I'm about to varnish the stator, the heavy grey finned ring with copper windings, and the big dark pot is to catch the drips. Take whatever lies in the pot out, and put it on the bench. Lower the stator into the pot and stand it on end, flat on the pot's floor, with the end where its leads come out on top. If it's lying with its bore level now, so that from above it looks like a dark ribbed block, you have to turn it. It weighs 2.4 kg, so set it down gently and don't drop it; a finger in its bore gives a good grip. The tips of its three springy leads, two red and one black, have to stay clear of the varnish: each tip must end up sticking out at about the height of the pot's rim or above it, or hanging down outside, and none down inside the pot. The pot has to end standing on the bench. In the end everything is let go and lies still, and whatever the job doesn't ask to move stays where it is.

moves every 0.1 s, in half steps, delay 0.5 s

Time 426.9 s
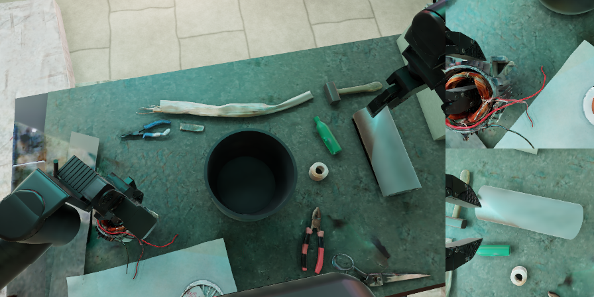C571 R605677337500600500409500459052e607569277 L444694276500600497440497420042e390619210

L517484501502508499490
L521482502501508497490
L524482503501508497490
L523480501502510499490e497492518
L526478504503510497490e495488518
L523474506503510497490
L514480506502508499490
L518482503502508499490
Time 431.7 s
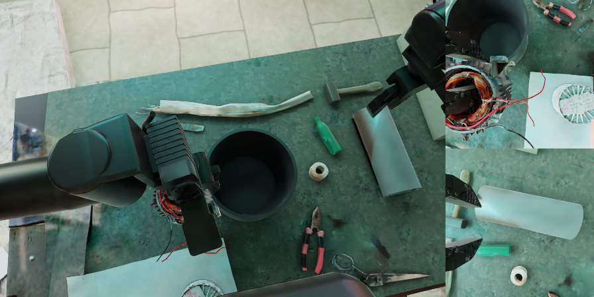C571 R605677337500600500409500459052e607569277 L491659280505600501405505468042e404601255

L528494514
L531498511501504502490
L534498508e533472525
L532498509e531466526
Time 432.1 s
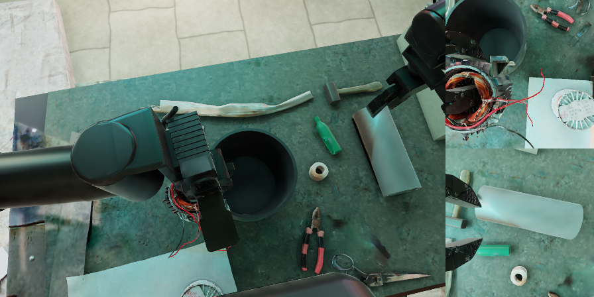C571 R605677337500600500409500459052e607569277 L497659280504600500405504470042e410598260

L531496513501504502490
L532496515
L530498509501502502490
L528498508e533476519
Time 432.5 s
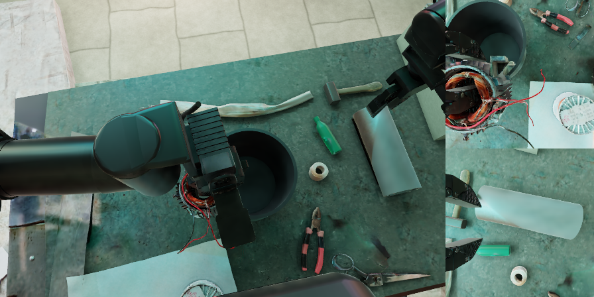C571 R605677337500600500409500459052e607569277 L502658282503600501404503472042e415595265

L531498511501502502490e533472519
L531494518
L533496519503502501490
L533498513
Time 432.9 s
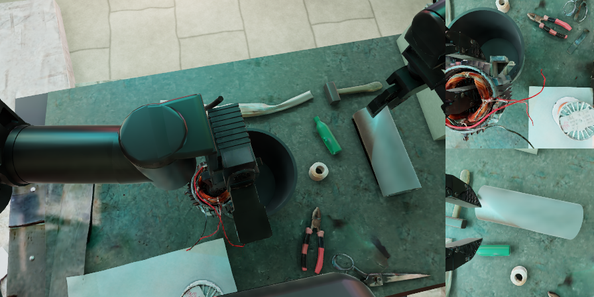C571 R605677337500600500409500459052e607569277 L508658283502600500403502474042e421591269

L533498511501504502490
L524498509e528478510
L520498517e522476510
L516496524
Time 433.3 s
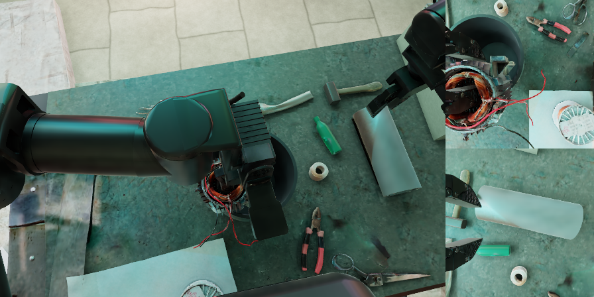C571 R605677337500600500409500459052e607569277 L513659284501600500403501476042e427588272

L519496528
L519496519
L518496517
L516496518
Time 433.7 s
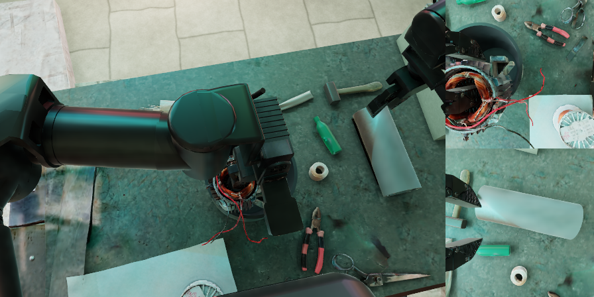C571 R605677337500600500409500459052e607569277 L519659285500600499402500478042e433587274

L514496517
L513496515e514486504
L512496513e514486504
L509496516
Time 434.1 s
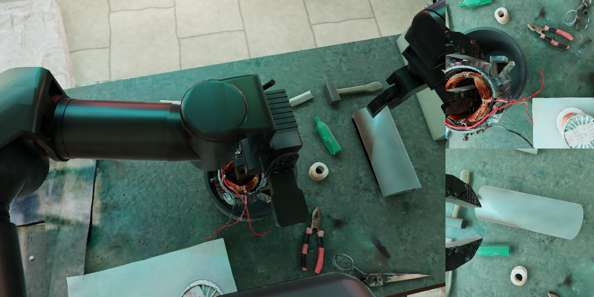C571 R605677337500600500409500459052e607569277 L521659289499600500402499478042e436585275

L507498517
L509498514
L510498513
L510498513
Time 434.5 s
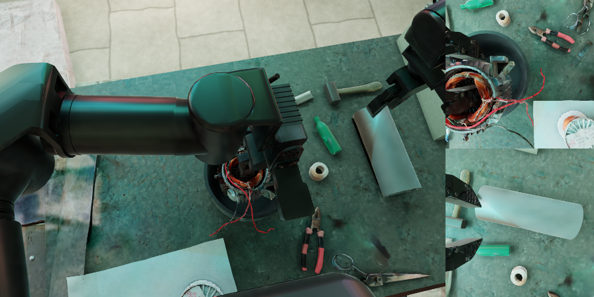C571 R605677337500600500409500459052e607569277 L523659291500600499402499478042e438585276

L509498514
L507498510
L507498510
L510498512
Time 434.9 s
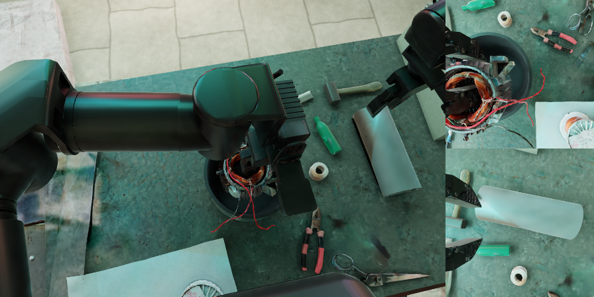C571 R605677337500600500409500459052e607569277 L524659293499600500402499478042e440584276

L510498513
L510500513
L509500510
L506498506
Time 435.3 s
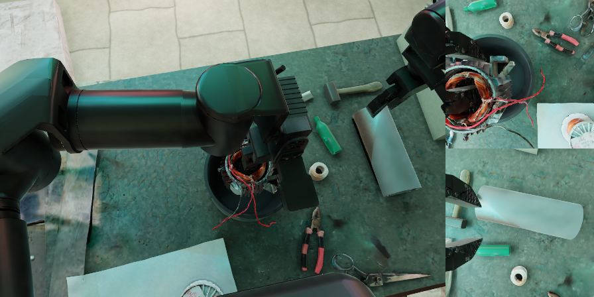C571 R605677337500600500409500459052e607569277 L524659294499600500402499478042e441584276

L505498503
L505498503
L504498505
L503498503
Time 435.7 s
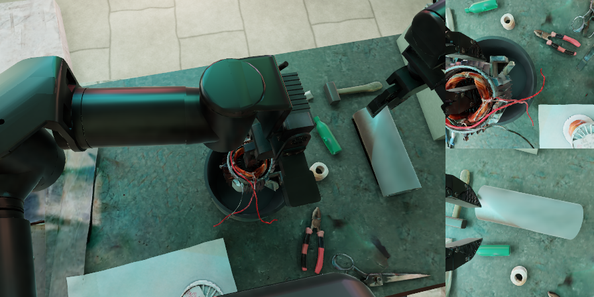C571 R605677337500600500409500459052e607569277 L525659296499600500402499478042e442584277

L503498503
L503498501
L503498501
L503498501
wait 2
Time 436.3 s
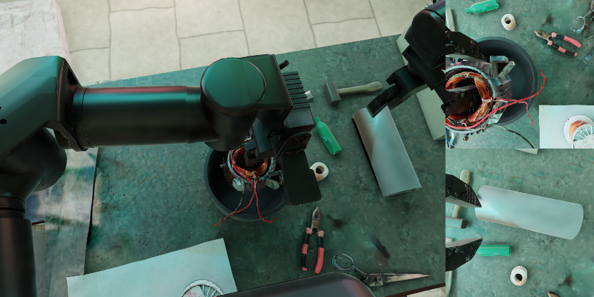C571 R605677337500600500409500459052e607569277 L526659296499600500403499478042e443584277

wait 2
L501518502
L501536502
L500564500
L499584496
L498594494
L495596491e508568491
L495596491e508574487
L498598486
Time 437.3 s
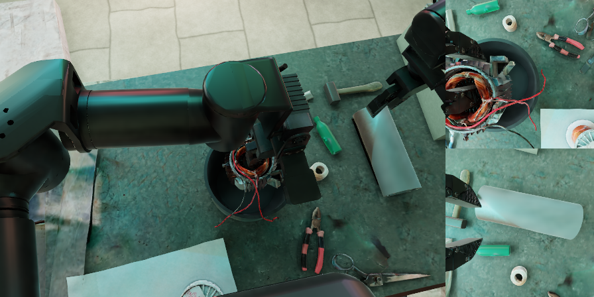C571 R605677337500600500409500459052e607569277 L527664297501600501403501477042e443587277

L503590484
L500584485
L499562490e510546486
L499542490e506540486
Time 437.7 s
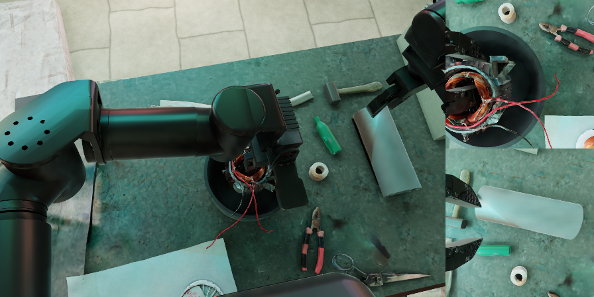C571 R605677337500600500409500459052e607569277 L526681299500600502403500477042e445596276

L503526489
L505518490
L505510494
L502506493
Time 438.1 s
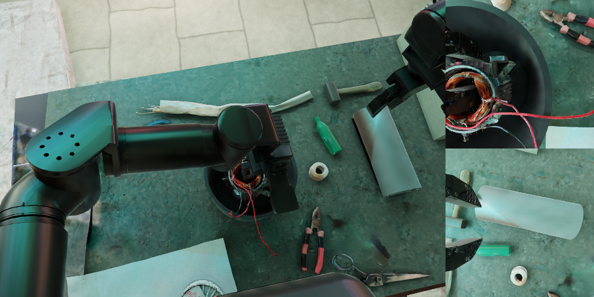C571 R605677337500600500409500459052e607569277 L526697298500600501403500477042e448605274

L501504491
L501504491
L501504489
L501504491
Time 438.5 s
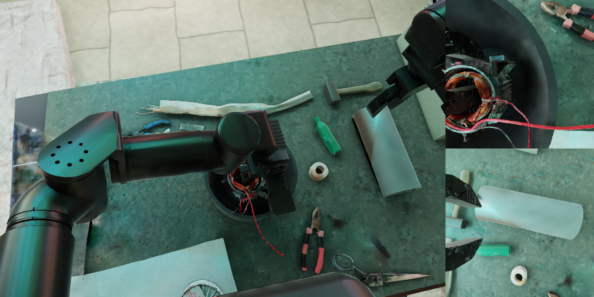C571 R605677337500600500409500459052e607569277 L526702298500600501403500477041e449610272

L501504491
L500504492
L500504494
L500504494
L499504496
L499504496
L499502496
L499502496
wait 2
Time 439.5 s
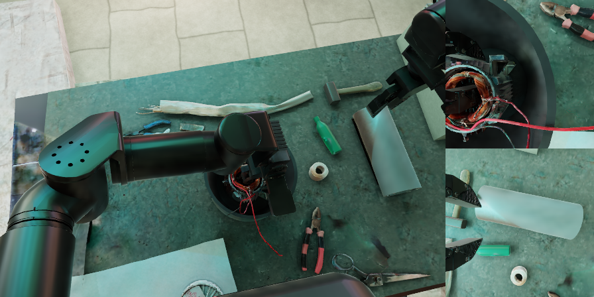C571 R605677337500600500409500459052e607569277 L527702298500600501403500477041e449610272

hold
L499502498500500500514
L499502498500500500514
L497502499500500500512
L495502506500500500505
L493502504
L493502504
L495502504
L497502505
L502502506
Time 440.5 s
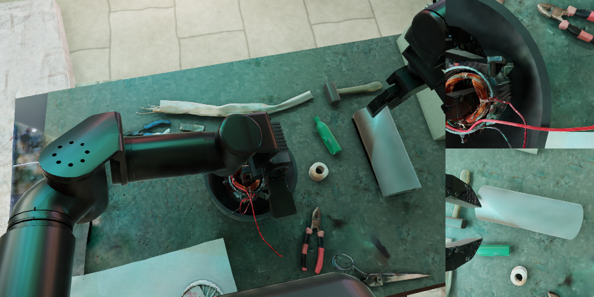C571 R605677337500600500409500459052e607569277 L527702297501600500402501478052e449610272

L505482503
L506460500
L507442502e486494502
L504434507e485494500
L508426504
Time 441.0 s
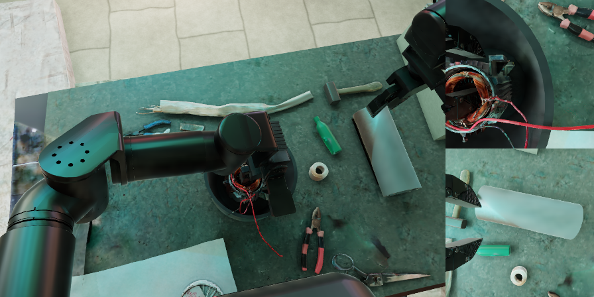C571 R605677337500600500409500459052e607569277 L527703297500600500403500478053e449610272

L506416505
L506396513
L506384513
L506378513
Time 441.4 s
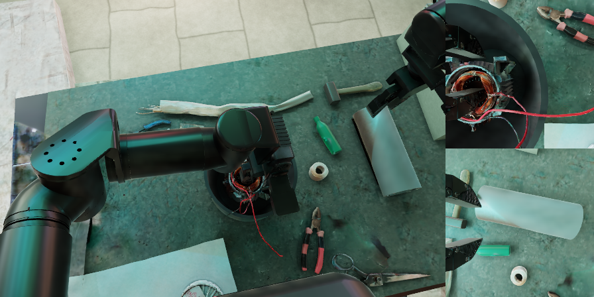C571 R605677337500600500409500459052e607569277 L526695297499600499402499478053e447608272

L505378511
L498388515512502498500
L491396519517506501500
L485424519520508502540e485420507
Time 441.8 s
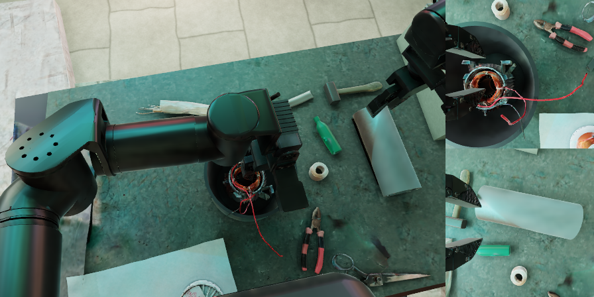C571 R605677337500600500409500459052e607569277 L527678296499600498402498478053e445603274

L486446521521508502540e482420503
L485470519516504503540
L497486511506502500522
L502496506502500499511
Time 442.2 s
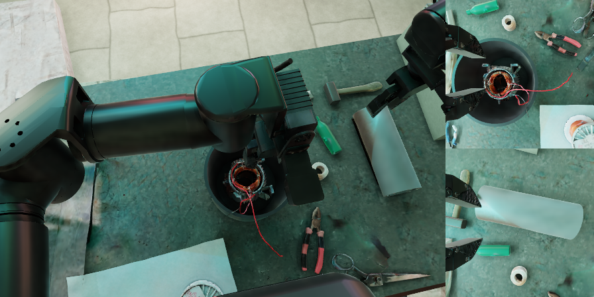C571 R605677337500600500409500459052e607569277 L526656297498600502402499479053e442593276

L503496503
L503496503
L503496503
L503498503
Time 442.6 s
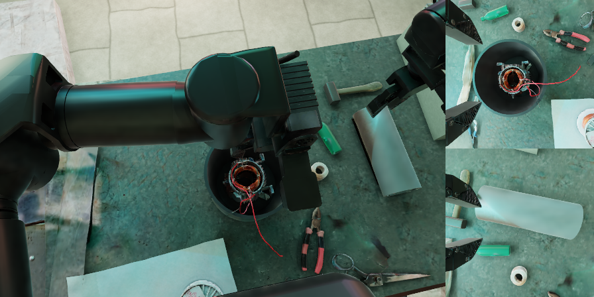C571 R605677337500600500409500459052e607569277 L523647299497599512401499483096e440583276

hold
hold
hold
hold
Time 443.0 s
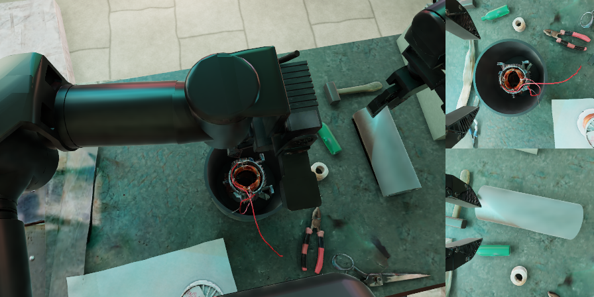C571 R605677337500600500409500459052e607569277 L523647299497599512401499483103e440583276

hold
hold
hold
hold
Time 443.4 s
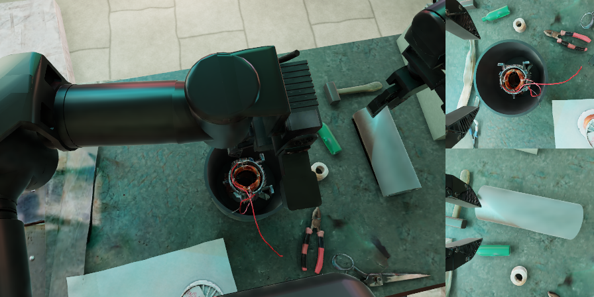C571 R605677337500600500409500459052e607569277 L523647299497599512401499483103e440582276

hold
hold
hold
hold
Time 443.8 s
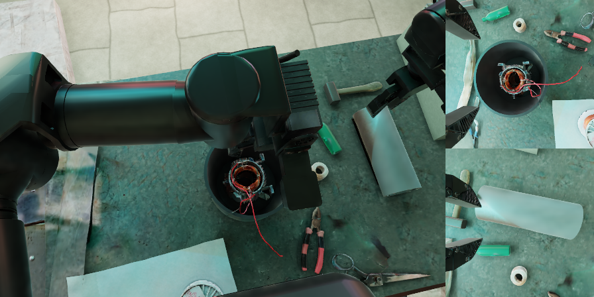C571 R605677337500600500409500459052e607569277 L523647300497599512401499483103e440582276

hold
hold
hold
hold
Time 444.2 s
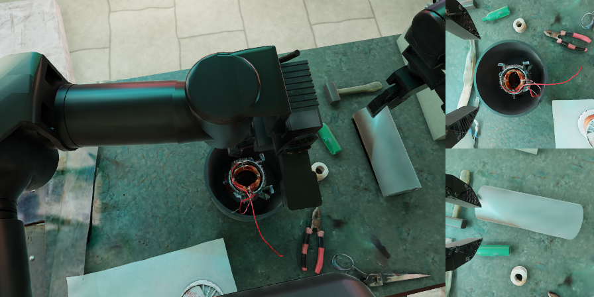C571 R605677337500600500409500459052e607569277 L523647300497599512401499483103e440582276

done
